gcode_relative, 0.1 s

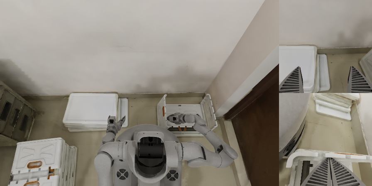R 416 -196 273, 33 46 -82, 92 4 39, 0. L 354 252 449, 79 -4 -61, -2 -100 3, 119. Camera -176 36 1725, 51 2 -86, 2 -100 -2

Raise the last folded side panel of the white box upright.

T1 G91 G1 X0.0 Y6.0 Z1.0
